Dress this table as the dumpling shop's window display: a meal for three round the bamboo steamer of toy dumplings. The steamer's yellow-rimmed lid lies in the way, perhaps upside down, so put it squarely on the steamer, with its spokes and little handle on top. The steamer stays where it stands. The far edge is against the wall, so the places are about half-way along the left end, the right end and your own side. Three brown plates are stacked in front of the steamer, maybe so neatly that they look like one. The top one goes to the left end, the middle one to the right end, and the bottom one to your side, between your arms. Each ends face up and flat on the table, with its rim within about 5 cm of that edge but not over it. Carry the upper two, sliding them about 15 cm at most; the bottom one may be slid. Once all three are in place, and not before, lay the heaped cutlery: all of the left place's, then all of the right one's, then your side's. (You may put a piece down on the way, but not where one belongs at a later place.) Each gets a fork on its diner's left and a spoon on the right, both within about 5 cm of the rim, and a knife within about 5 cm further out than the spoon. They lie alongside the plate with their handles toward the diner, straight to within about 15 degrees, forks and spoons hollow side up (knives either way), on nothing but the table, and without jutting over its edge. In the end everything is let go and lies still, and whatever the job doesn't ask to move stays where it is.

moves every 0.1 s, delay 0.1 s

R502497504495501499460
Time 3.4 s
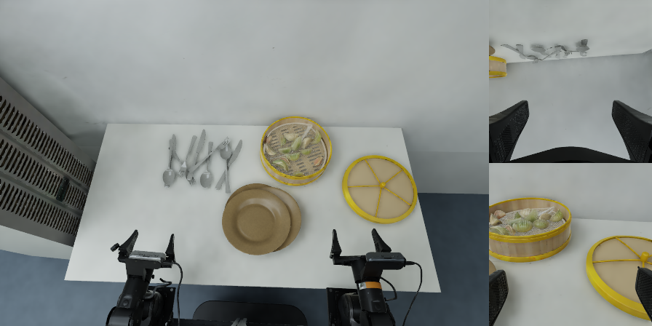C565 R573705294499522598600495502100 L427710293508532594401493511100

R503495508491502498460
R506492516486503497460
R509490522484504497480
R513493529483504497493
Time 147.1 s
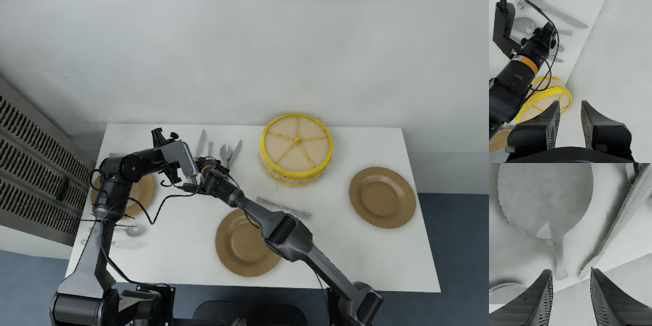C565 R455739366476572566407465505028 L452675344535573559468451581025

R498512499
R499512499
R499509499
R499506499
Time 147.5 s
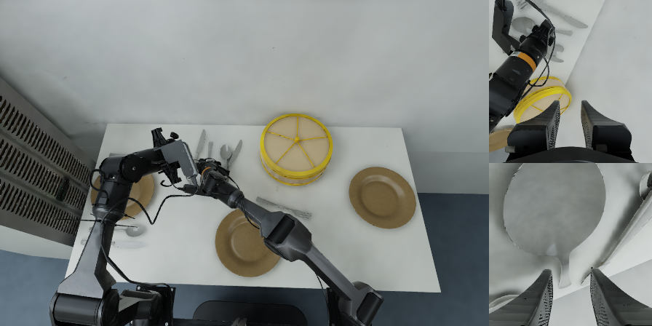C565 R455742366477572566407465505028 L452675344535573559468451581025

R499504499
R499503499
R499503499
R499502499
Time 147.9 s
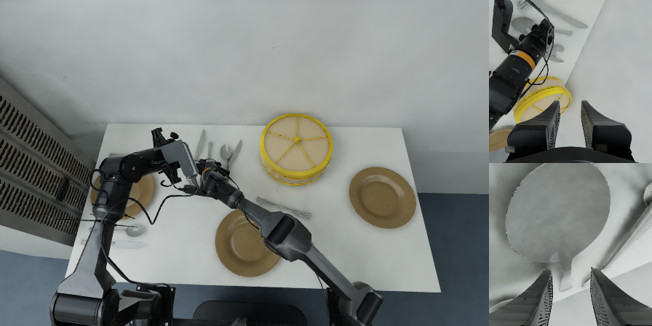C565 R455743366476571566407464505028 L452675344535573559468451581025

hold
hold
hold
R500500499499500500472 L498507505497496499506
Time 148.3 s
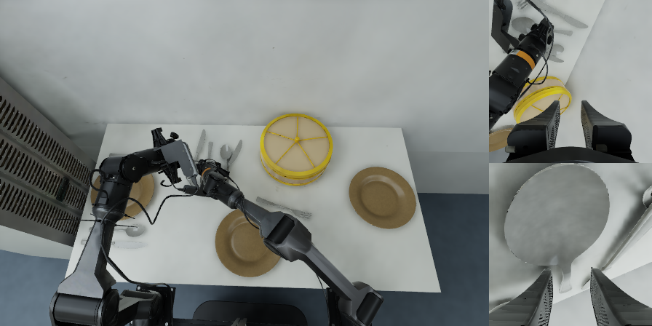C565 R455743366476571566407464505028 L452675344535573559468451581025

R500501500499500500472 L497513510494492498506
R500501500500500500487 L495522517490487497500
R500500500500500500495 L494529521487484497500
R500500500500500500495 L493534523486482497500
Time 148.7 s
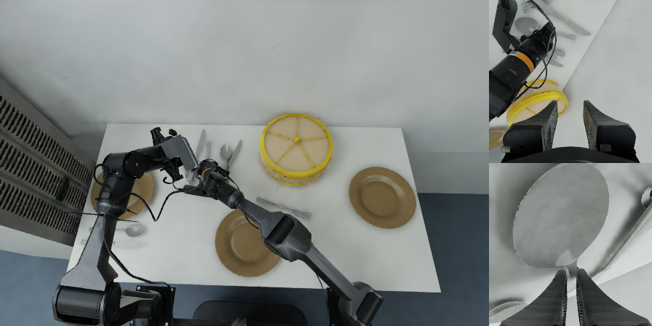C565 R455743366476571566407464505005 L450679347531576557458458580030

R501500500500500500495 L495536522487482498500
L496539521487481498500
L496540521487481498500
L496539522488481498500
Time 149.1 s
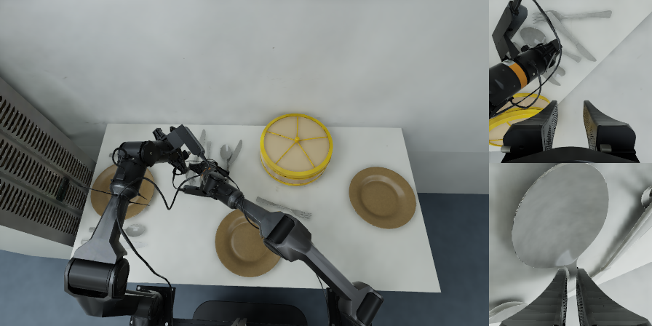C565 R455743366476571566407464505005 L448693354521585548437474573030

L497539522488481498500
L498538521488481498500
L499537520488481498500
L499536518488481498500
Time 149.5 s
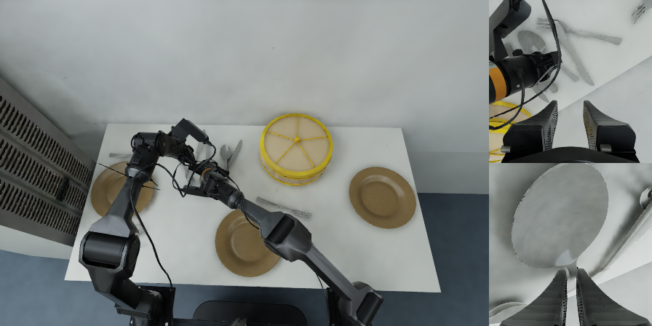C565 R454743366475571566407463505005 L446706361513591540421486559030

L499536517488481498500
L498536515488481498500
L498536515487481499500
L498536513488482499500
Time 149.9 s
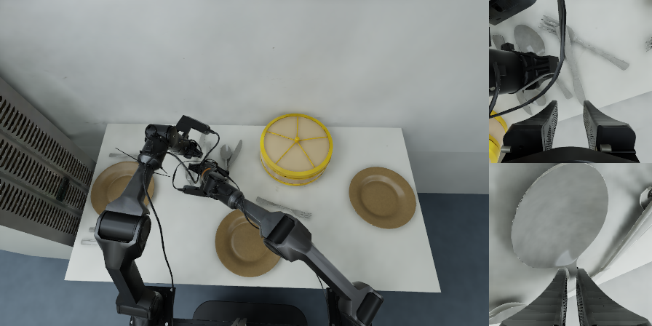C565 R454743366475571566407463505005 L445717366508595529409496540030

L498534511489484500500
L499528508492488500500
L499524505495492501500
L499520503497496501500
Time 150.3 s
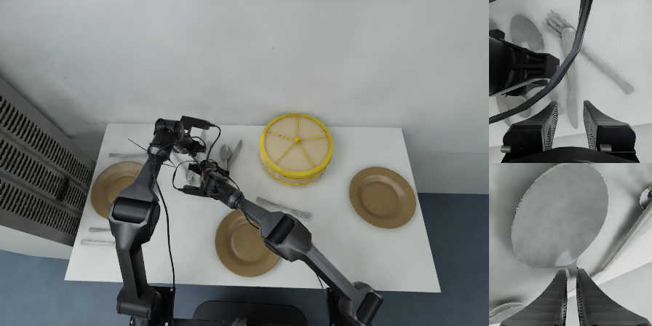C565 R454743366475571566407463505005 L445727369506598520403500525030

L499517503498498501500
L500515504
L501512505500499501500
L501511505
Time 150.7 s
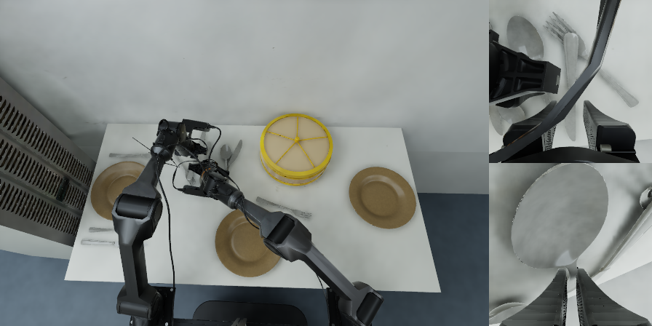C565 R454743366475571566407463505005 L445732368505598517402501522030

L501510504
L500511504501500502500
L500511503
L500510502
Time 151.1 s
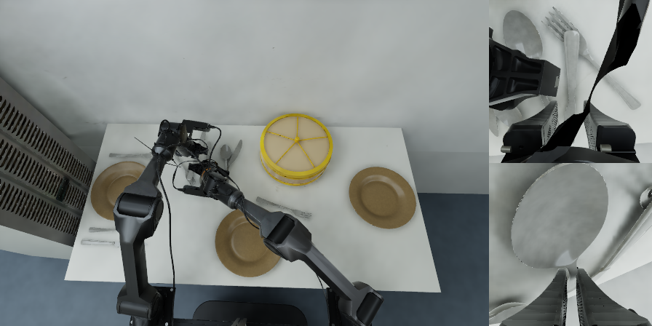C565 R454743366475571566407463505005 L445734370505598518402501520030

L500507501
L500506500
L500505500
L500505500
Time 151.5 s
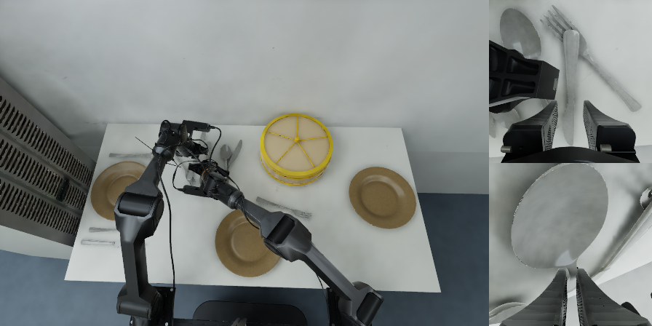C565 R454743366475571566407463505005 L445735370505598518402501519030

L500504500
L501504499
L501502499
hold
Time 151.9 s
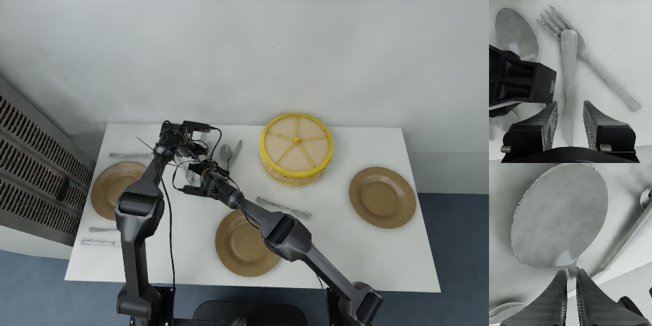C565 R454743366475571566407463505005 L445736370504598518402500520030

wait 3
R503494494
R506488488
R507485483
R504481480500499503495
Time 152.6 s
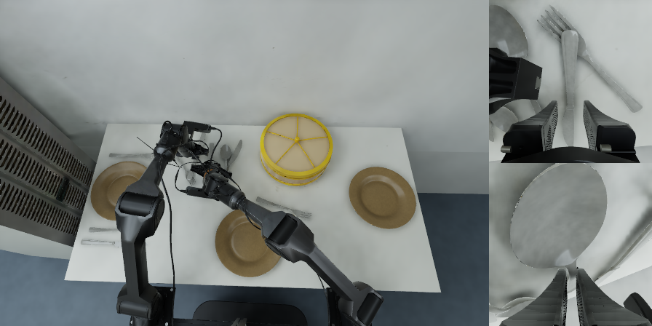C565 R458743364479573565406467506005 L445736370504598518402500520030

R503475477501499505495
R502470476501499505495
R507462482502502506495
R512457489502505506495
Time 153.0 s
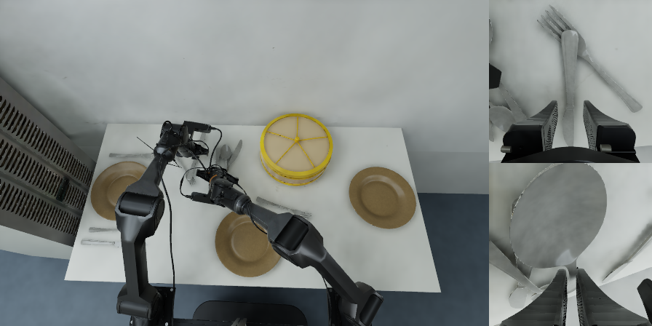C565 R465738356482575564405469509005 L445736370504598518402500520030

R514457494502507506495
R520460498501509504495
R526462501500510503495
R530463503500511503495
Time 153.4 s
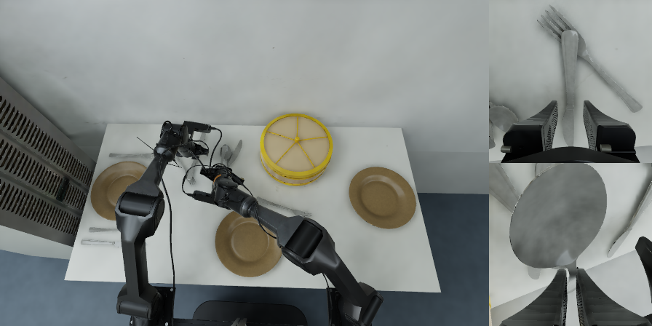C565 R472727354486574566407468517005 L445736370504598518402500520030

R521472503500509504495
R522474503500509504495
R525475503499509504495
R531473503498511504495
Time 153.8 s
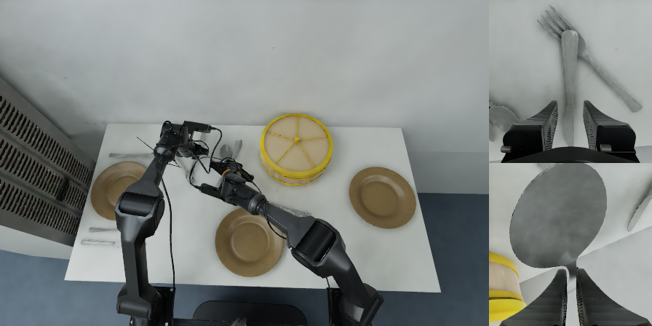C565 R482720356493574567409468527005 L445736370504598518402500520030

R522477503499508505495
R524479503499508504495
R527480503499508504495
R533478504499510504495
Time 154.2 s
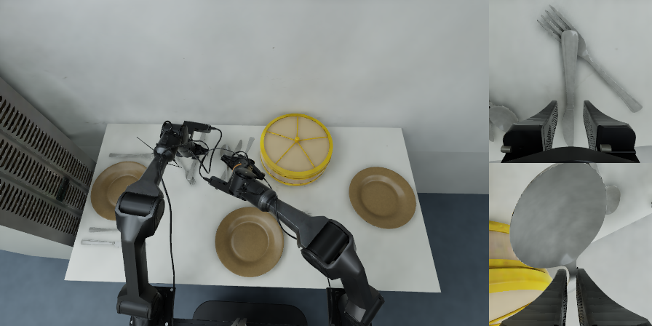C565 R492715357500575566413468536005 L445736370504598518402500520030

R523480504500507504495
R525483504499507504495
R528484504499508504495
R535484505498509504495
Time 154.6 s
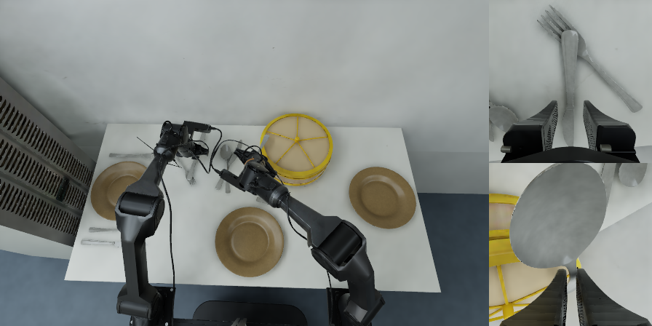C565 R504711358506577564417468546005 L445736370504598518402500520030

R525485504499507504495
R525487504500507503495 L500505500
R528489504500507503495 L500509500
R535489505499508504495 L500513501
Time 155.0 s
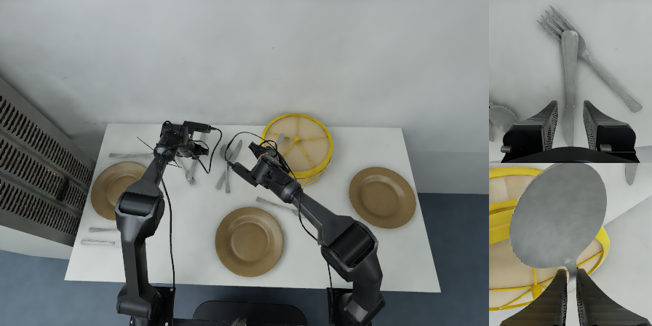C565 R515709360512578561422470554005 L445737370503598518402500520030

R525489505500506504495 L500511501
R526490505500506504495 L501511501
R528492505500507503495 L501512501
R535493506499508503495 L501514501
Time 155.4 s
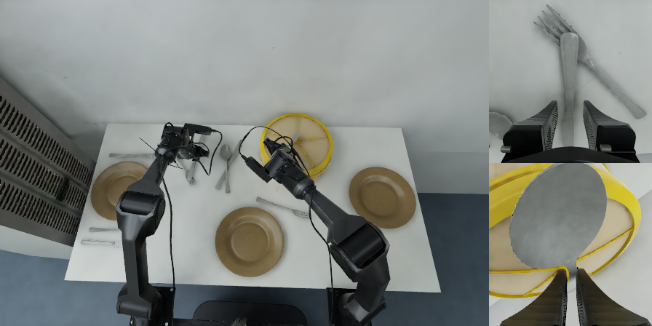C565 R527708361517579558427470562005 L444740370503598518402500520030

R525492505500506503495 L501511501
R526493505500506504495 L501511501
R529495505500507504495 L501511501
R535496507500508504495 L501513501
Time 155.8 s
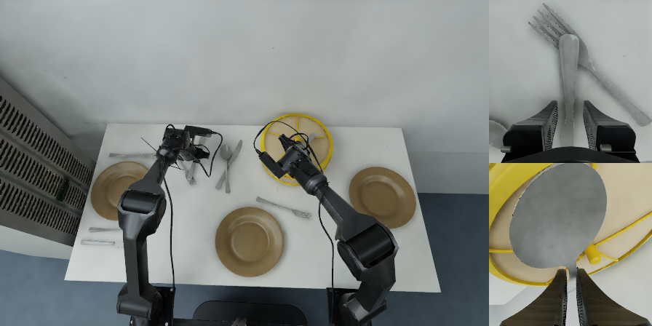C565 R539708362522581554433471569005 L444744370503598518402500520030

R524495506501506503495 L501511500
R523496507502506503495 L501506500
R527497507502506504495 L501503500
R534498509502508504495
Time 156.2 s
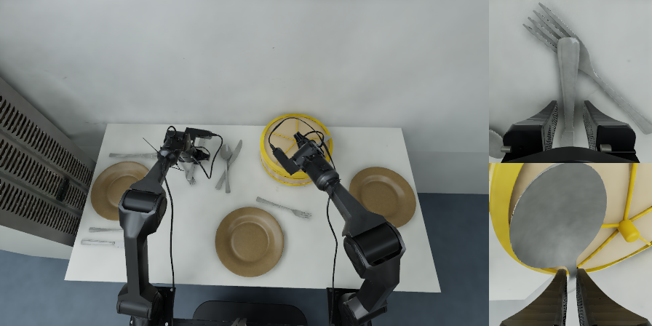C565 R551710363526582550440473575005 L444746370503598518402500520030

R524496509502506504495
R523497509503506503495
R525500509502506503495
R533503511502508503495
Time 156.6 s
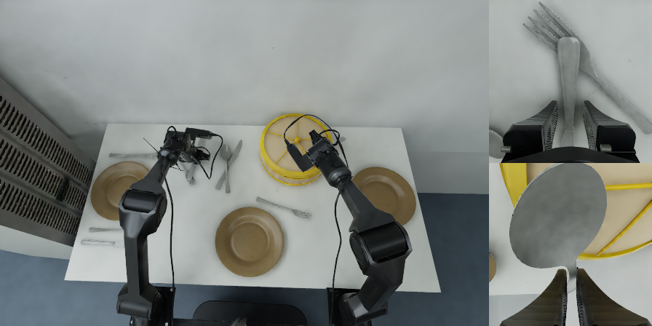C565 R562710364530583547447473581005 L444746370503598518402500520030

R523502510502506503495
R523505510502506503495
R526507511502507503495
R533510512501509502495
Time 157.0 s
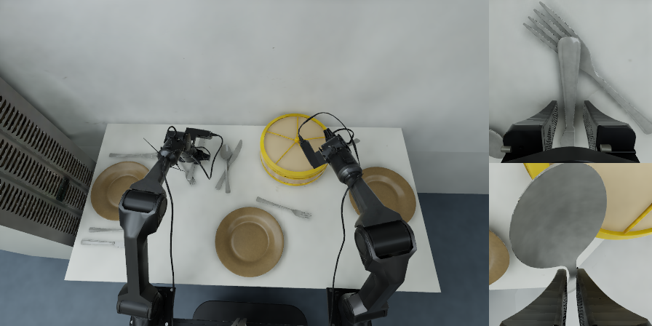C565 R574712365534583543455474586005 L444746370503598518402500520030

R523507511502507502495
R523506512502508502495
R526506514503509502495
R534507515503511501495
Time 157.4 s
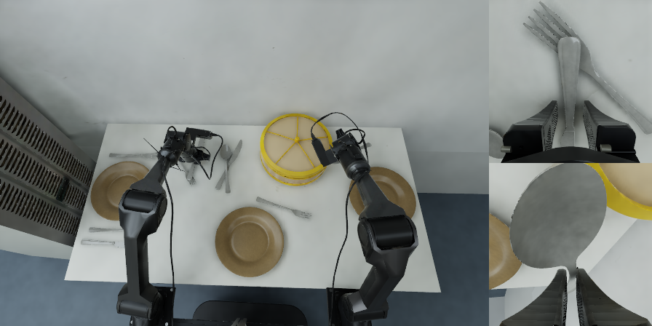C565 R584717366538584538464476590005 L444746370503598518402500520030

R525505512503508501495
R526506512502510500495
R529509512502512499495
R535512513502514499495
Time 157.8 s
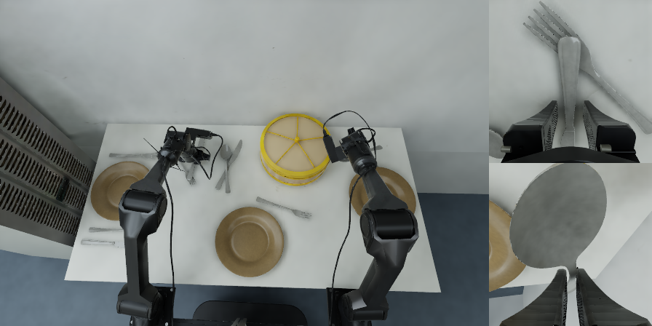C565 R594721368543584533475476594005 L445746370503598518402500520030

R538516512501517498495
R537517512501518497495
R526512511502514497495
R520512511502514497495
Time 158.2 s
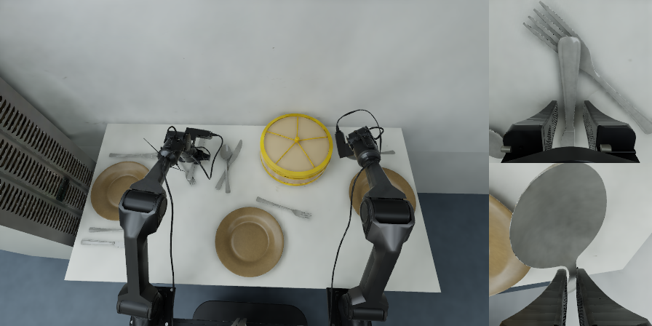C565 R607728369551583522492479598005 L445746370503598518402500520030

R516514512503514496495
R510509510503510497495
R506511508503506498495
R502511508503503499495
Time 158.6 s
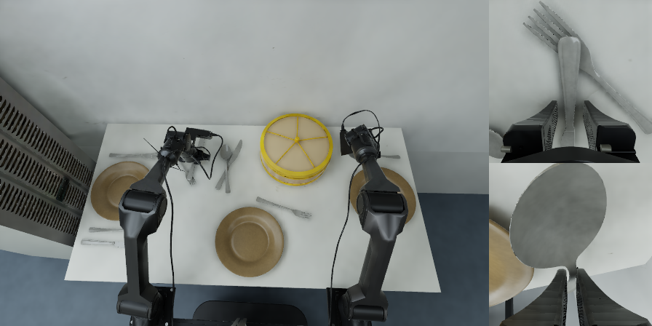C565 R612734370556581515503480598005 L445746370503598518402500520030

R501511508503502500495
R500507509503501500495
R499505510504500500495
R499504510504499500495
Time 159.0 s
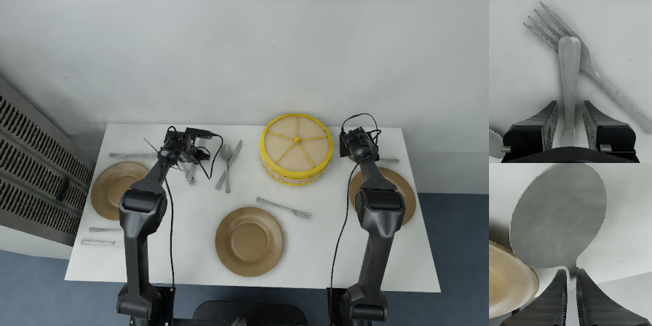C565 R612738370557581512506481598005 L445746370503598518402500520030

R499505510504499500495
R498507509504499500495
R498508508504499501495
R498509508503499501495
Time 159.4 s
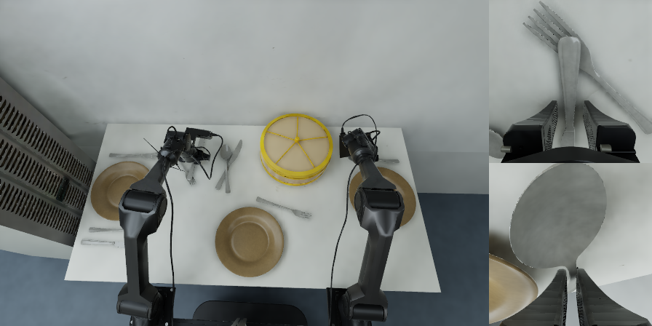C565 R613740370558581513506480598005 L445746370503598518402500520030

R498506508503499501495
R498503508503499500495
R497502507503499501495
R497503507503499501495
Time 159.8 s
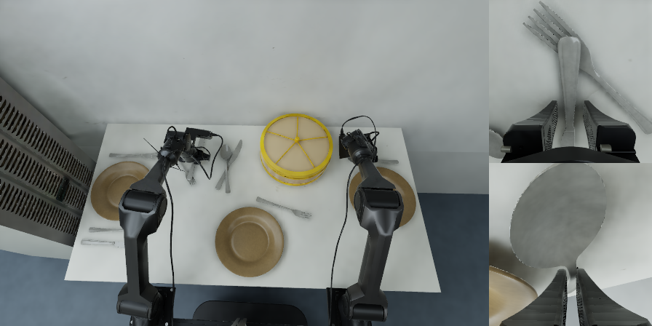C565 R613741370558580513506479598005 L445746370503598518402500520030

R497502507
R497502507
R497502506
R497502504
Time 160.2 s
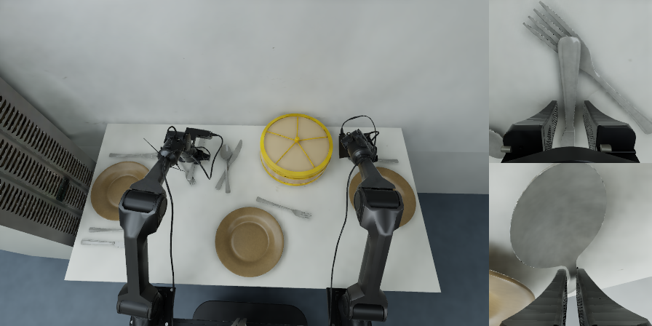C565 R613741371558580515505478597005 L445746370503598518402500520030

R498502503
R498502502
R498501502
R498501501
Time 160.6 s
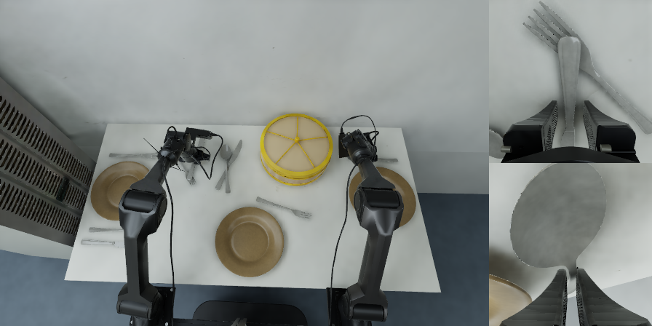C565 R613741372558580516505477597005 L445746370503598518402500520030

R498501501
hold
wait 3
R500501499499500500520 L500500500500500499470
R500501499499500500520 L500500500500500499470
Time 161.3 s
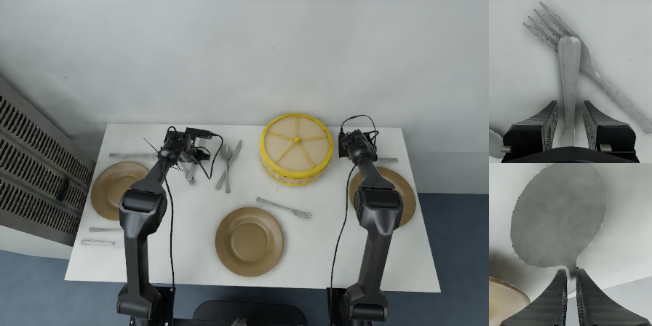C565 R613741372557580516505477597011 L445746370503598518402500520016

R500499499500500500513 L499500500500499500484
R501495500 L499500500500499500486
R501494500 L499500500500499500487
R501494500 L499500500500500500487
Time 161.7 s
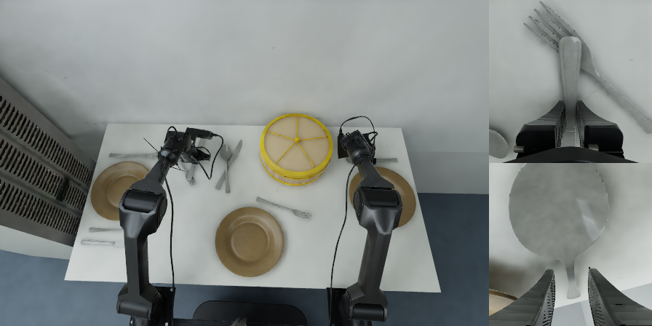C565 R612743372557581515505478597024 L445746370504598518402500521014

R501495500
R501495500
R501482500
R501470499
R500468488499501505500
R498471477498503511500
